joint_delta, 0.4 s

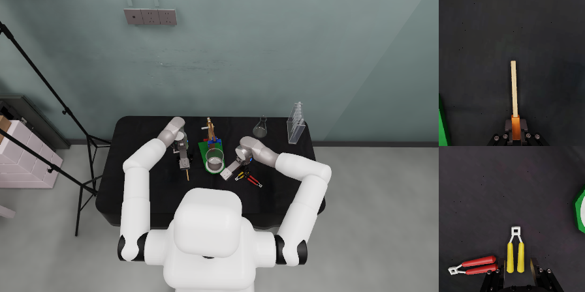R joints 87 31 -113 -82 4 11 65, 448 -148 37, 3 -3 -100, 78 63 0, 38. L joints -84 11 128 -35 -13 -59 -62, 493 160 15, -23 -5 -97, -21 98 0, 10. Camera -128 -15 1243, 52 0 -85, 2 -100 2

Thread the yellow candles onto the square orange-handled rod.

R504483458515523494463499 L500500500500500500500490
